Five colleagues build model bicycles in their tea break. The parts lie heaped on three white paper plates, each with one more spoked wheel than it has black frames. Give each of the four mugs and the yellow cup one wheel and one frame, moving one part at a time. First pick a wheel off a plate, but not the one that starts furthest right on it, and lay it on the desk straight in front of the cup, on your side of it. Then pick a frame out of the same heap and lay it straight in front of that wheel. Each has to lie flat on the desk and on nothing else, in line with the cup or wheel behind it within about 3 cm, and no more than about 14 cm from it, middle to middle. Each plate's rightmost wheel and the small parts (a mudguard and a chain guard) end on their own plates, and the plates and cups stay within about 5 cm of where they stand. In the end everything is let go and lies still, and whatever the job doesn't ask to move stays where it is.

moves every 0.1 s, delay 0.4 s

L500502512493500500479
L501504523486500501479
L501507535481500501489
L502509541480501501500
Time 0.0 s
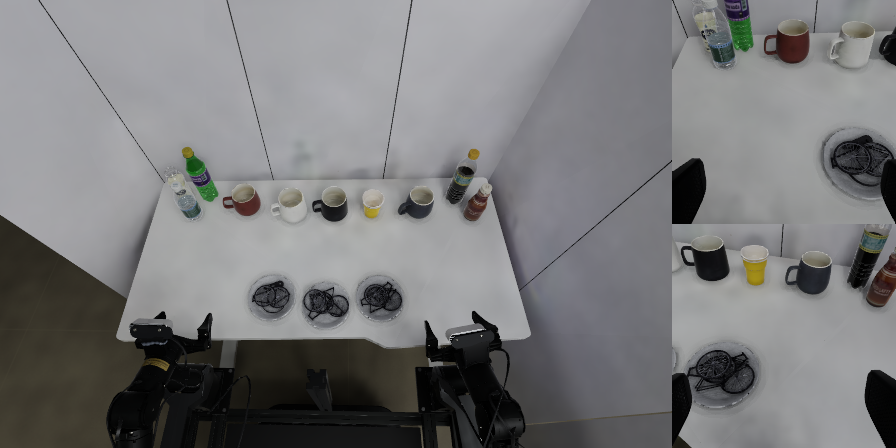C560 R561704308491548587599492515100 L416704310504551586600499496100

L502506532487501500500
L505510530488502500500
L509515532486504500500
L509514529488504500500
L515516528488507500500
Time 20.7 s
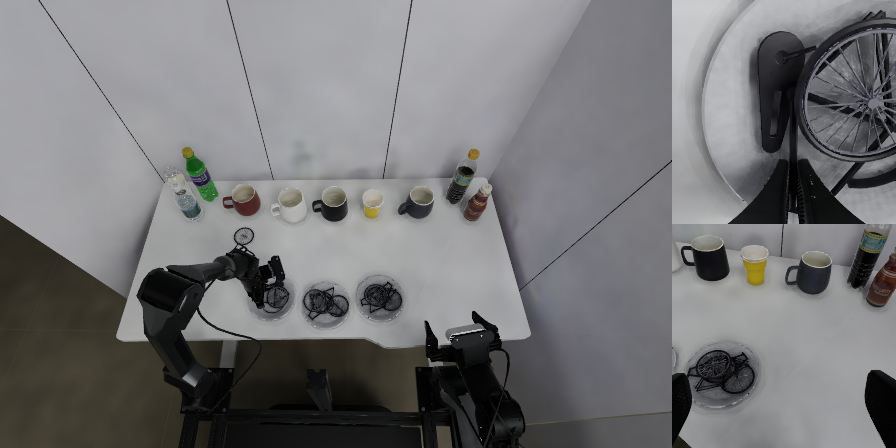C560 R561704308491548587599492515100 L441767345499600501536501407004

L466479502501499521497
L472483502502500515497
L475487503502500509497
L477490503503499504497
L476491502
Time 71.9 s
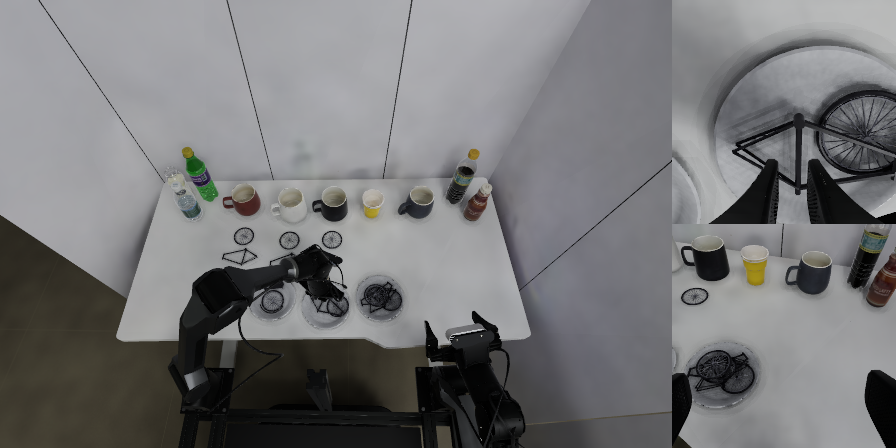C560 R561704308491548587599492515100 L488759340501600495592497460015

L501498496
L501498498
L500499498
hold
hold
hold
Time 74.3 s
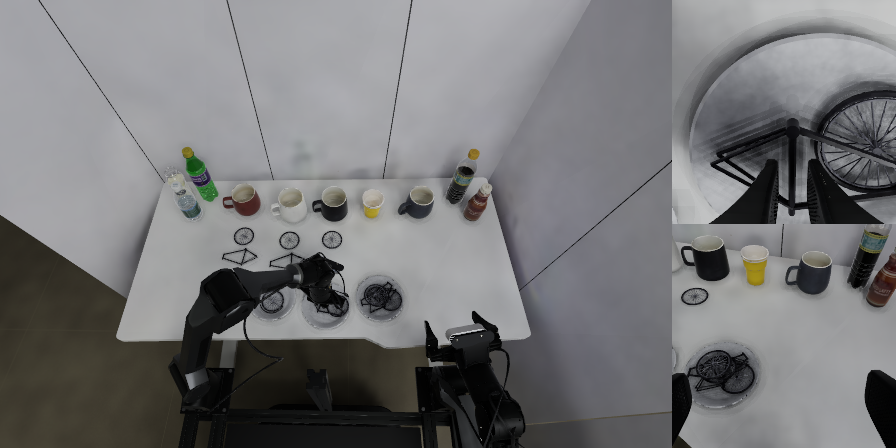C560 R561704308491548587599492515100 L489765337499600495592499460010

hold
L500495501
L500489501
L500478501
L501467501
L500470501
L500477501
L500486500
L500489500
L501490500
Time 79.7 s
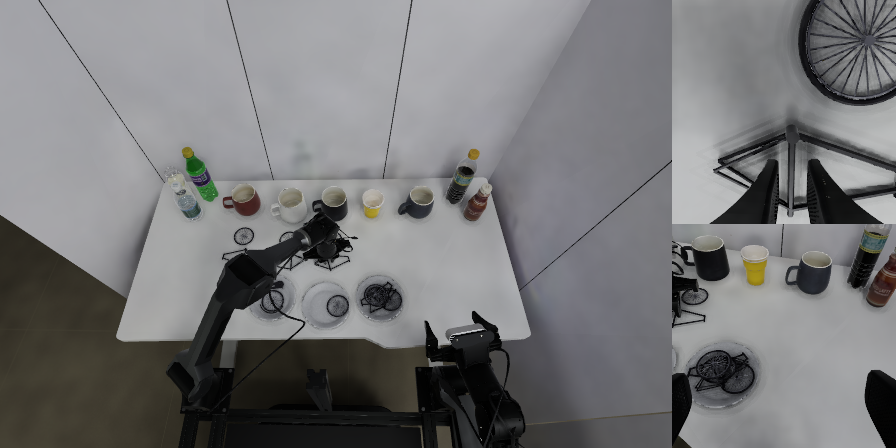C560 R561704308491547587599492515100 L493766374502600503595497531015

hold
R500501512493500500479 L497490499
R499501524485500499479 L493480499
R498502532482500499489 L482472496501500501540
R499502534483501499500 L472467496502500501540
R499503532485501499500 L467469494502500501540
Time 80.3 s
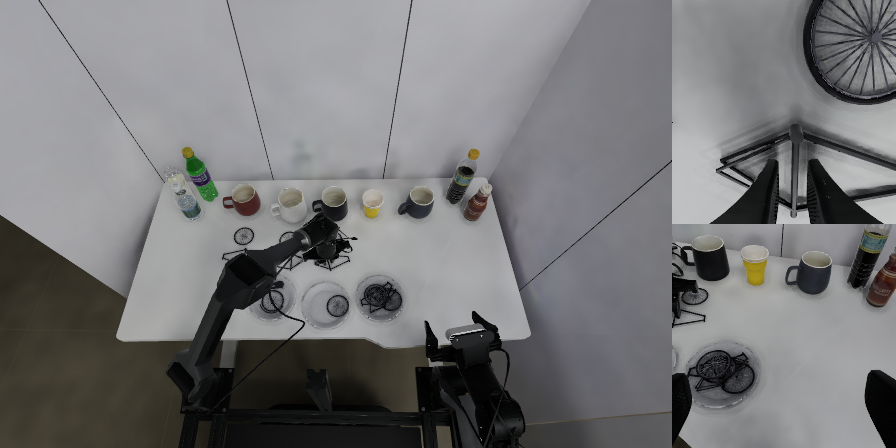C560 R561705309491548587599492515095 L492767373501600503595498531015

R496507531486499499500 L463473493502501501540
R494510531486498499500 L461476493502501501539
R492512531486497499500 L460478493502502500523
R494507522491498499500 L473484497502501500508
R490510520491497499500 L473486497
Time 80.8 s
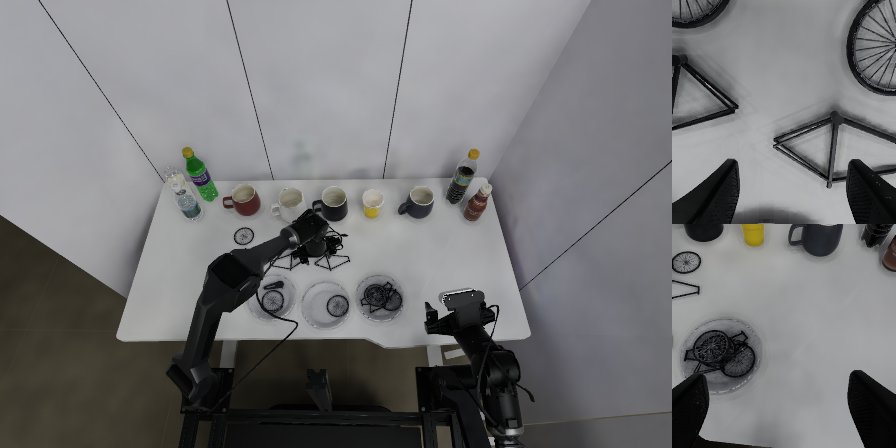C560 R561707319492569572599495516080 L483758371500600504594499533068

R486514521490495498500 L469486496503502500500
R482518525488494498500 L462484494503502500500
R487512519492496498500 L472487497503501500500
R485515518492496498500 L472487497
R482520518490495497500 L468487495
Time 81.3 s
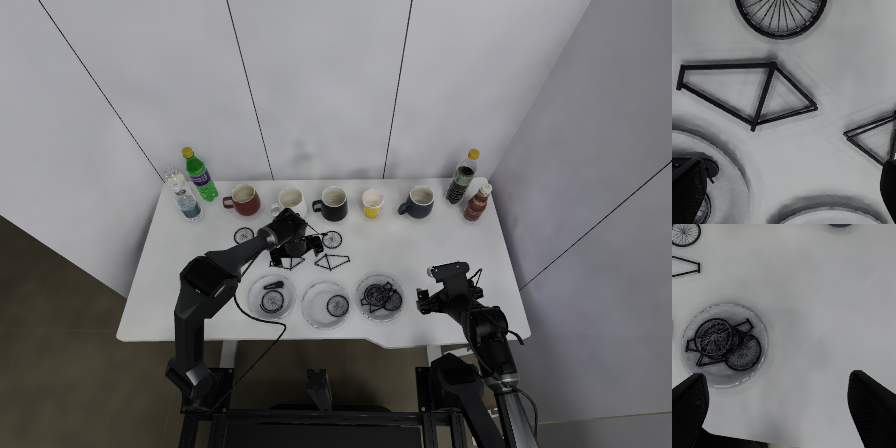C560 R557712329489581558598498521080 L470751368499600505595500533099

R477526521488494496500 L461486493502502500500
R484518515492496497500 L472489496
R483520513493495497500 L473490496503502500500
R480524512492494496500 L470489495503502500500
R475530513490493495500 L463488493503501500500
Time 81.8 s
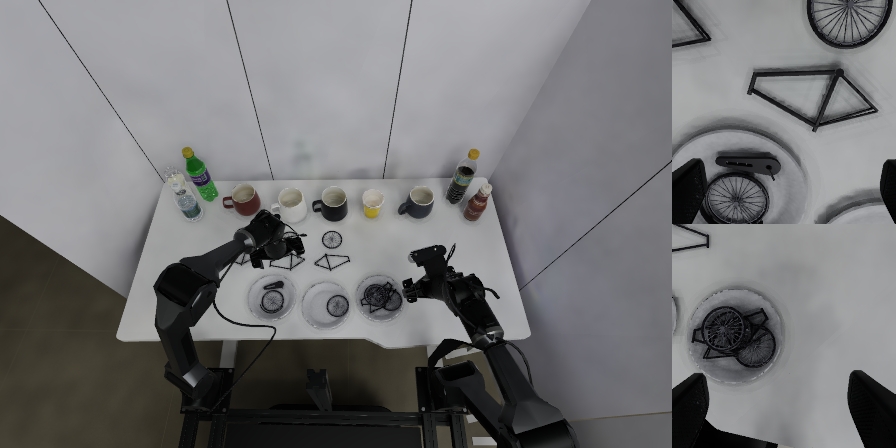C560 R550721336488590542596499529080 L456747365498600506595500532099

R481523511492495496500 L470490496
R482525508493495496500 L470490495
R480528506492495495500 L467490494502502500500
R477534505491494494500 L462489493502502500500
R483525505494496496500 L472491495
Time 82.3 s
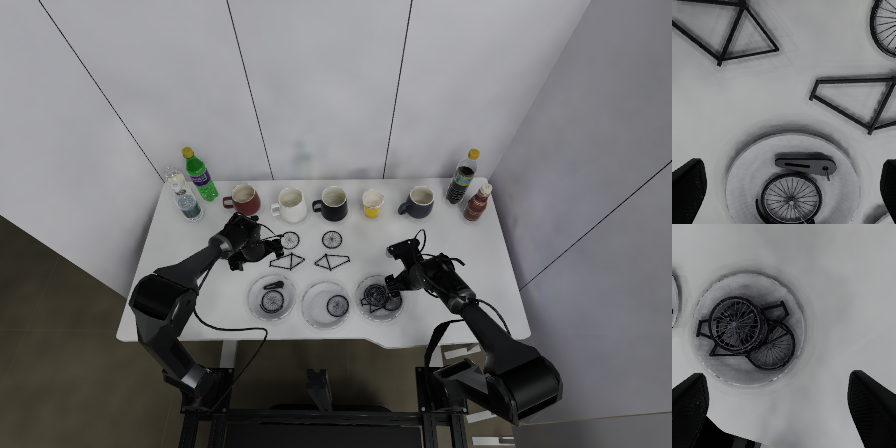C560 R542732340491596527593498538080 L442744363498600508594500533099

R485522503495496496500 L472491495502502500500
R485522501495496496500 L469490494503501500500
R484525500494495495500 L464489492
R489519500496496496500 L474491495
R492514501498497497500 L478492495
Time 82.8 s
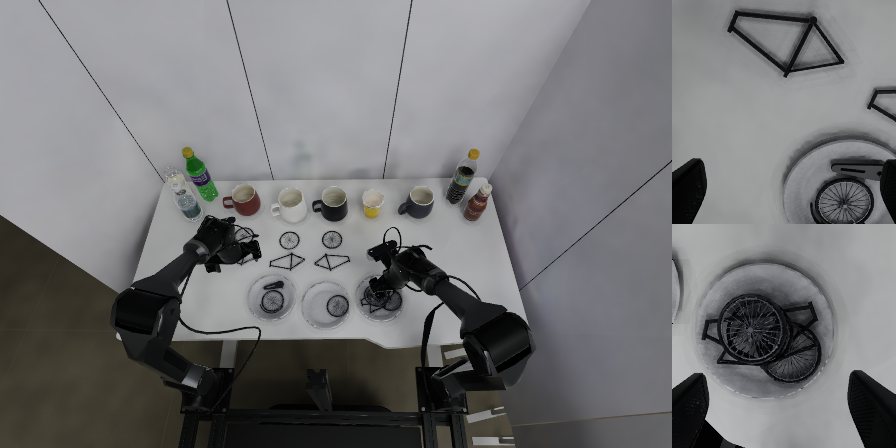C560 R535743341495599515590498544080 L428741360496599510595501532099

R493511501498498498500 L480493495502501499500
R494510501 L480493495
R495509500499499498500 L482493496
R496506500 L487494498
R497504500 L490495497502501500500
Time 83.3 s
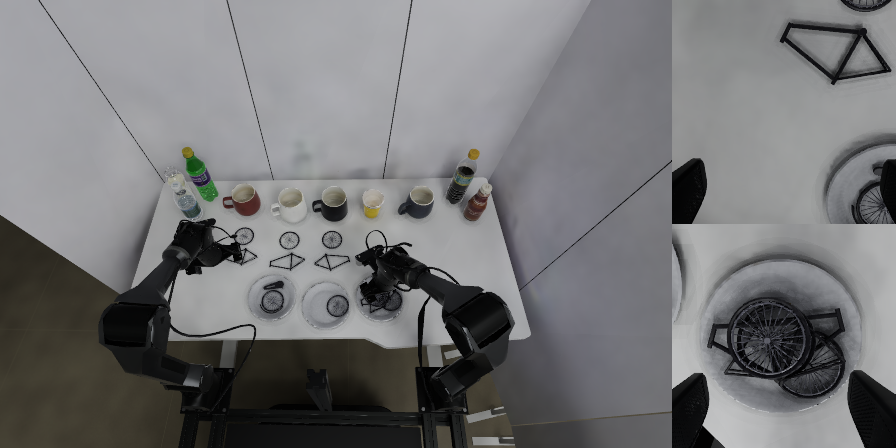C560 R531751341500600508587496549080 L416738357495599512595501532099

R498501501 L493495497
L493495498
L493495499
L492495499
L493495499
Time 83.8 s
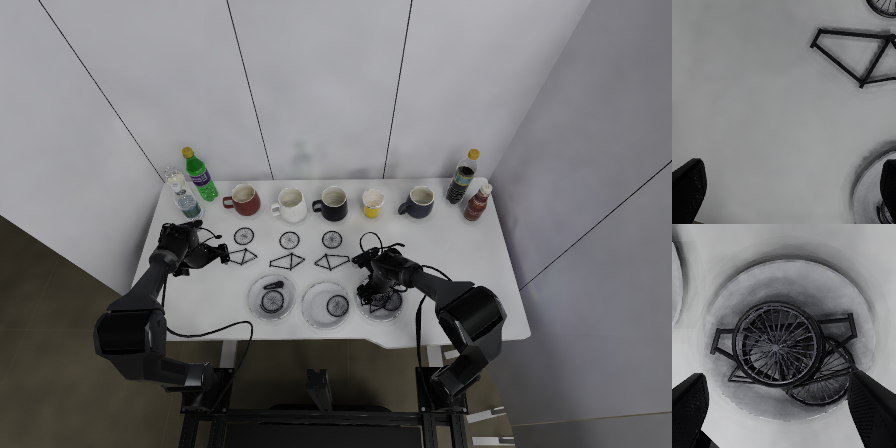C560 R529754340501600506586496550080 L409736356495599513595501532099

L496496499
L499496500
L502496500
L502496500
L502496500
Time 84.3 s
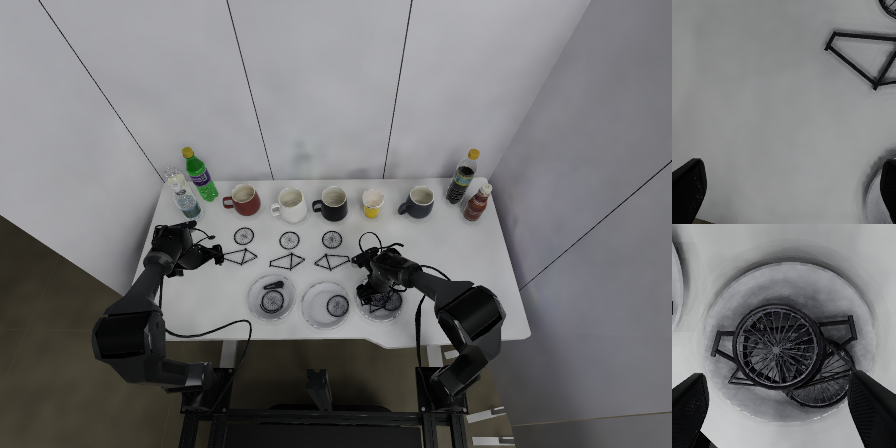C560 R529754340501600507586495550080 L405736355494599514595501531099

L502497500
L502497500
L501498500
hold
hold
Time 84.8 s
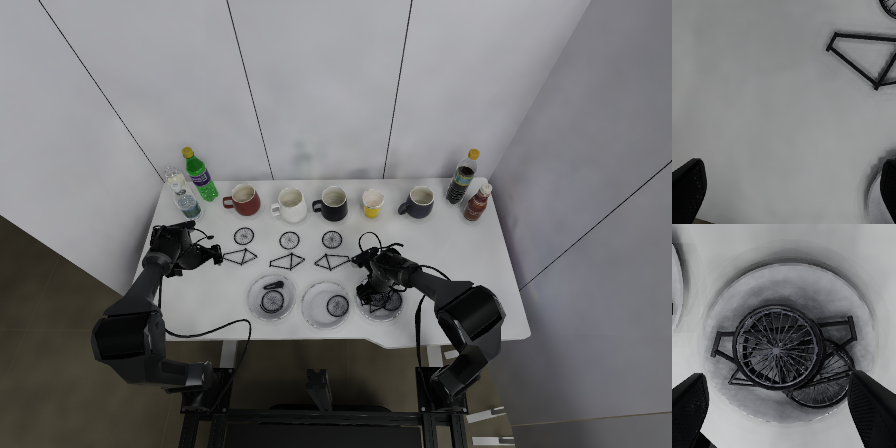C560 R529754340501600507586495550080 L405735355495599514595501531099

hold
R500502501498492499500
R499503501498484499500
R499505502497478498500
R498506501497476498500
R499508501496476498500
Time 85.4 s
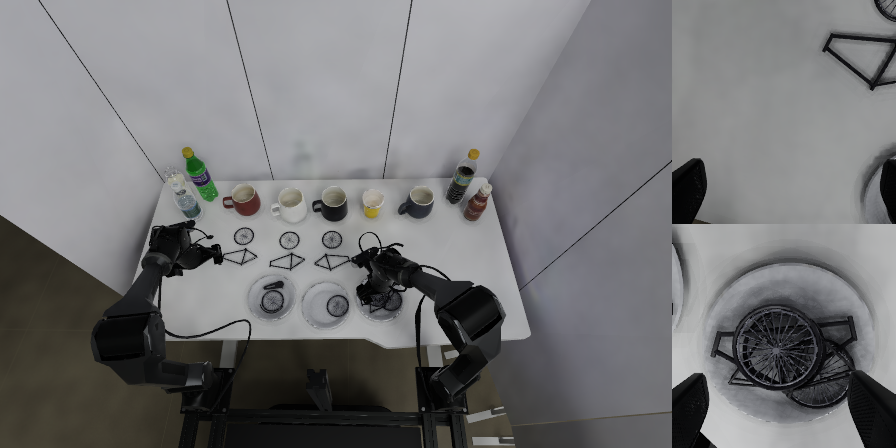C560 R529754341501600507586495551080 L405735355495599515595500531099

R499509500496476498500
R500510499496476498500
R500510499497476498500
R501509499497476498500
R500509500497476498500
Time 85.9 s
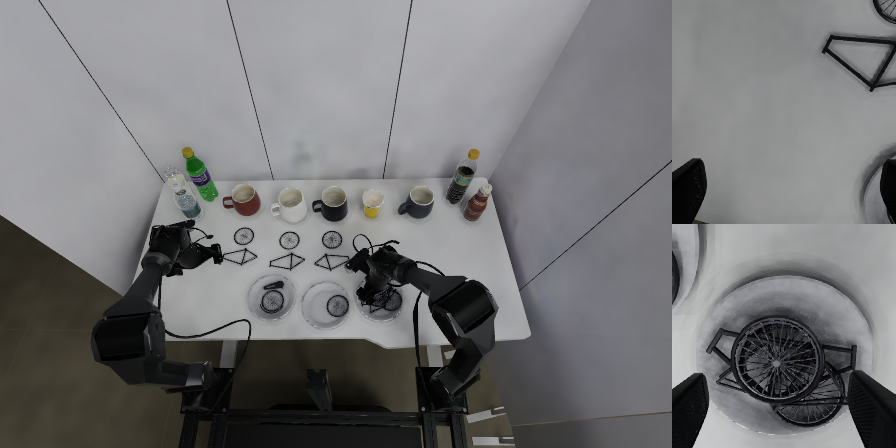C560 R528757342502600505567495574080 L405735355495599515595500531099

R500508500497475498500
R501508500497475498500
R501507500497475498500
R501506500497475498500
R501508500498481499500
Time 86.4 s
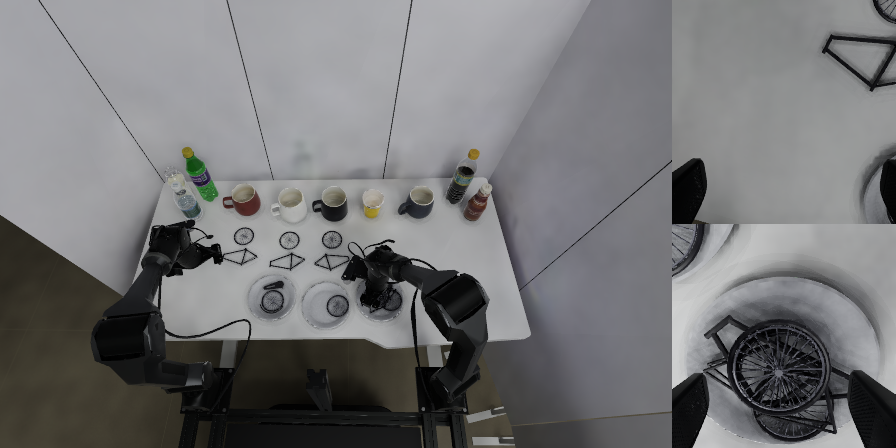C560 R528760342504600501540497592080 L405735355495599515595500531099

R501510500499486499500
R501508499499493500500
R501506499500496500500
R501504499
R501504498
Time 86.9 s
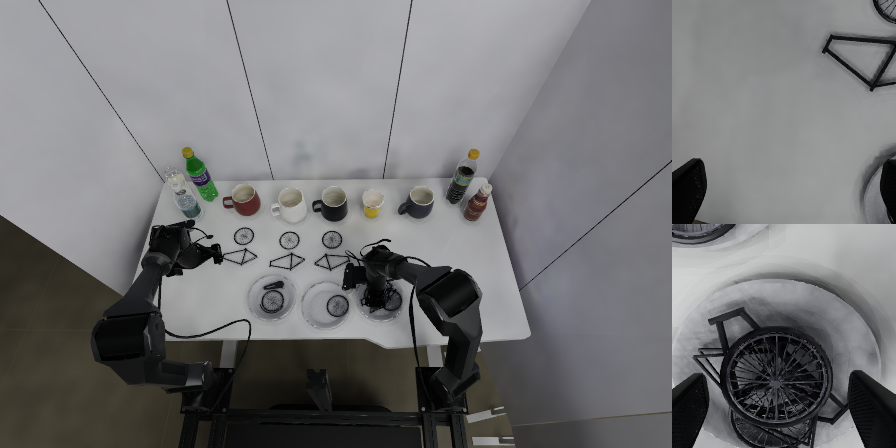C560 R529763343507600499511500599080 L405735355495599515595500531099

R502503497
R502503497
R502503497
R502503497
R502502497499499500482
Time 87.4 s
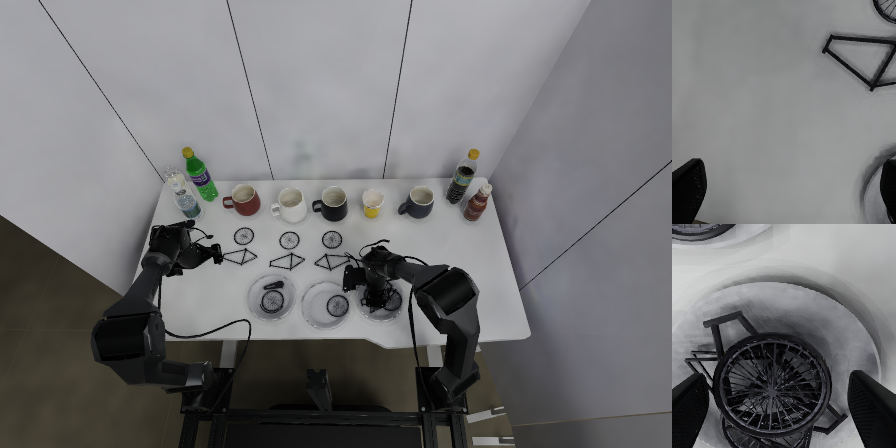C560 R529765343507600500507500600080 L405735355495599515595500531099

R502501498499499500482
R501501499500500500490
R500500499500500500495
R500500499500500500495
R501500500500501500495
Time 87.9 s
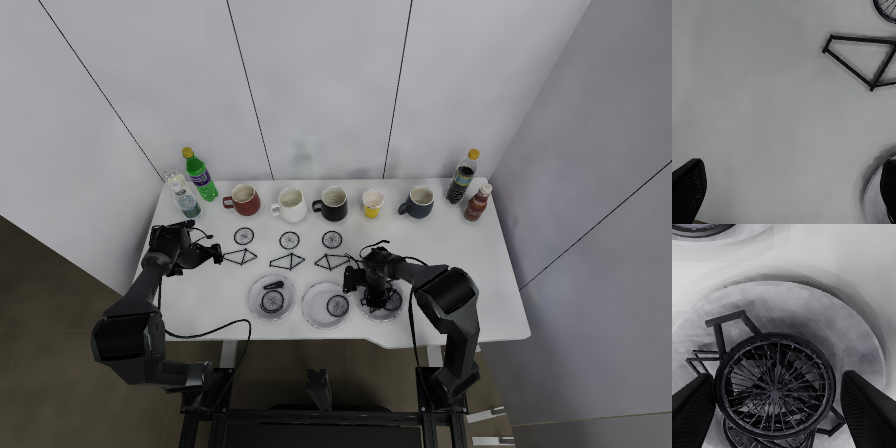C560 R529765343507600499506500600069 L405735355495599515595500531099

R501494500500501500505
R500488499
R500477499
R500467500
R499473501
R498482503
R497490502
R497492503
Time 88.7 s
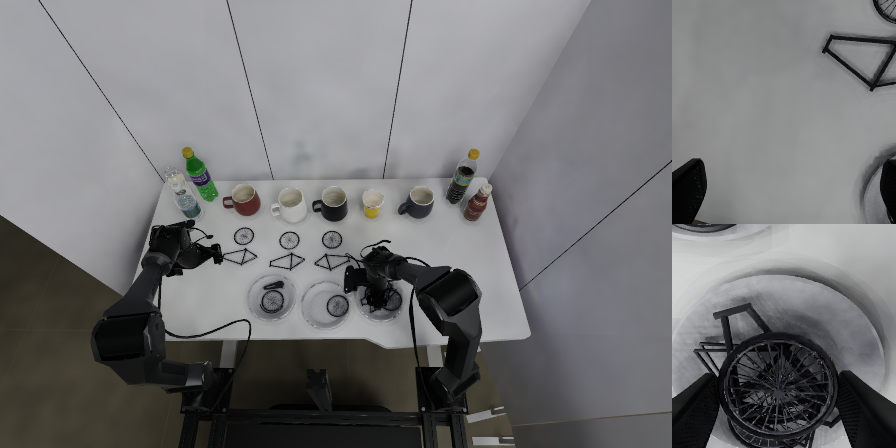C560 R530763342507600499506500600067 L405735355495599515595500531099

R496492503
R496493503
R497494503
R498497501
hold
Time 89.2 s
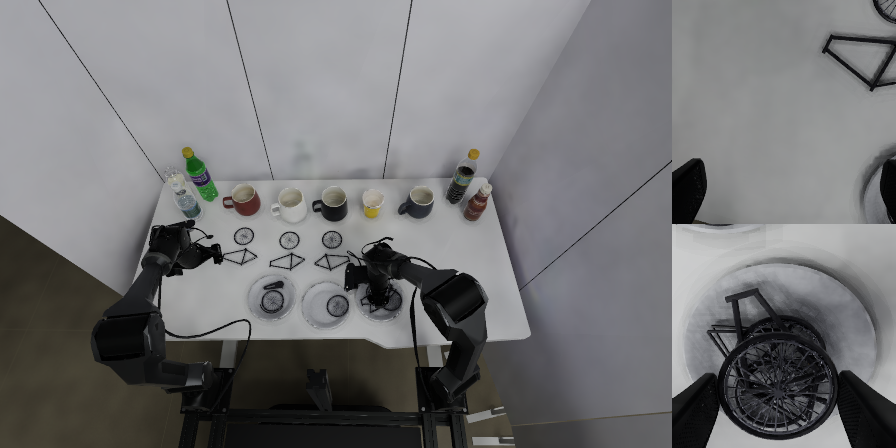C560 R530759342508600499506501600067 L405735355495599515595500531099

hold
hold
hold
R500500508500507501500
R500500516501515502500
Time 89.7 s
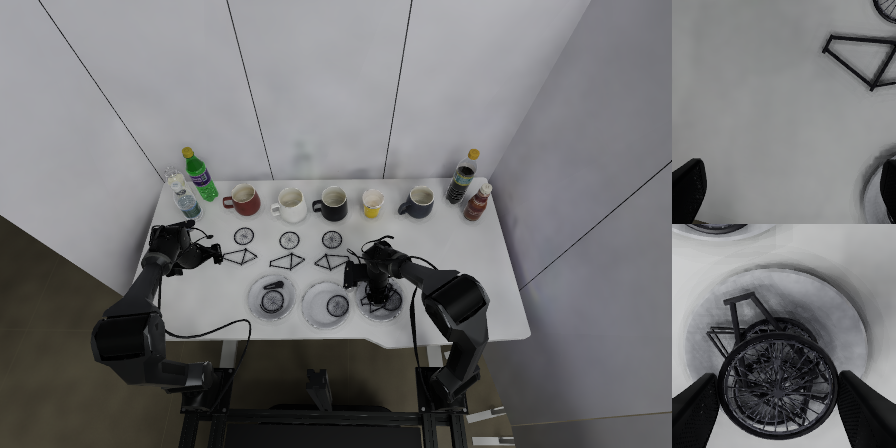C560 R529757343507600500506500600067 L405735355495599515595500531099

R500501529501521503500
R503503538501525502500
R503505528500518501500
R504505529499517501500
R504506532499518501500
R504506531499517501500
R504507533500518501500
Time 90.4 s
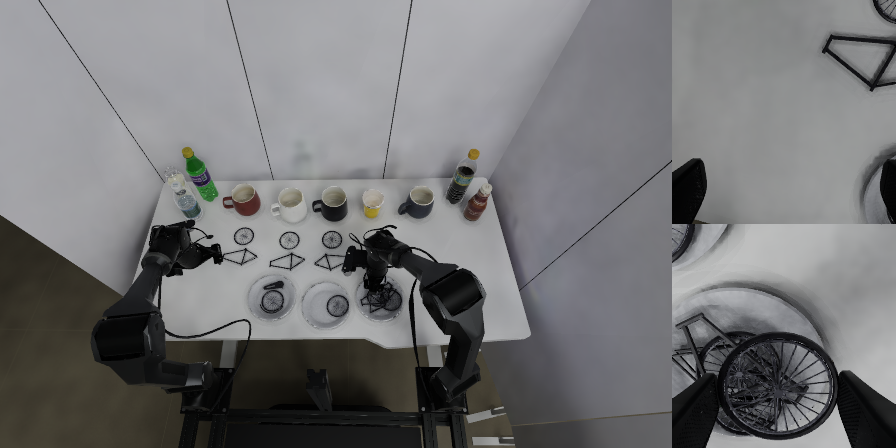C560 R528756352503600502525498597067 L405735355495599515595500531099

R504508536499519502500
R504507532499517501500
R504509534499518502500
R503510536500519502500
R503510531500517501500
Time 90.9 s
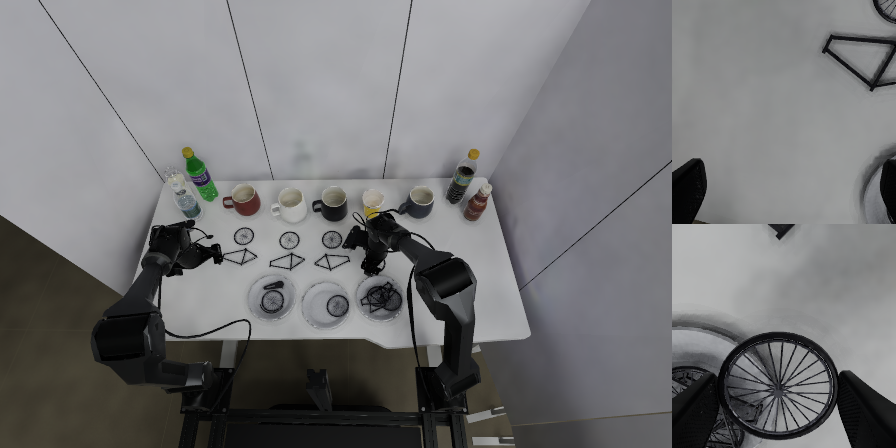C560 R528757363502600502543498590067 L405735355495599515595500531099

R504513530500518501500
R504514528499518501500
R504514526499517502500
R504516521499517502500
R504517515500517502500
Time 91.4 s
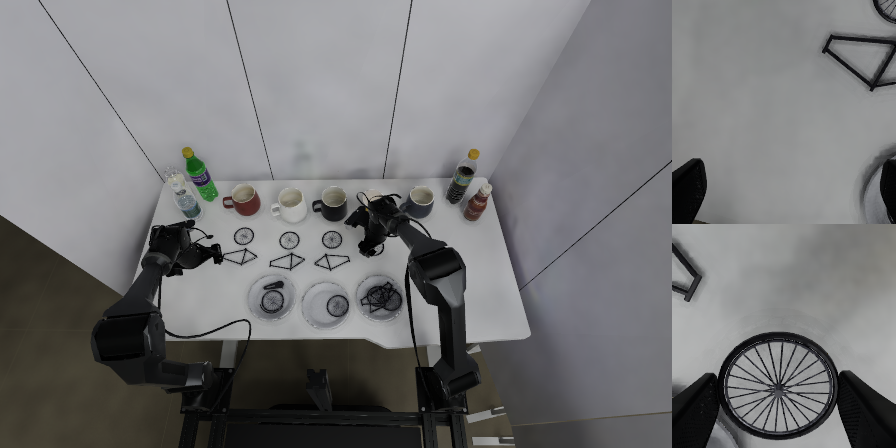C560 R528759378499600503562498578067 L405735355495599515595500531099

R504517512500516501500
R503515510500513501500
R502513509501509501500
R502512508501506501500
R502513507501504501500
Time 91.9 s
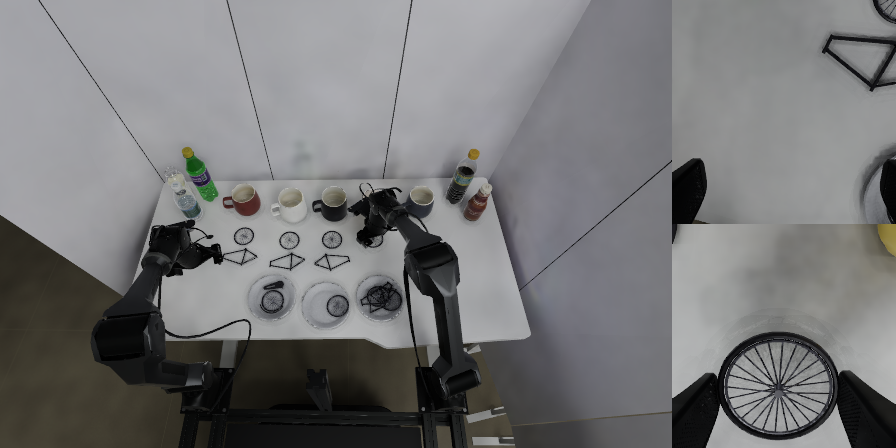C560 R528764387498600503578500562067 L405735355495599515595500531099

R503513506501504500500
R503511505501503500500
R503509505501503500500
R503508504
R503508504
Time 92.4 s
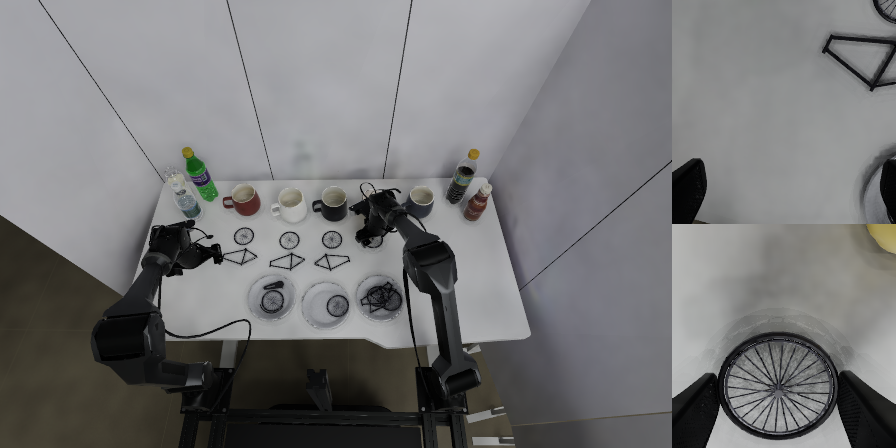C560 R528767389497600503583501556067 L405735355495599515595500531099

R503507504
R503506504
R503506503
R503506503501502500514
R503505503501502500513
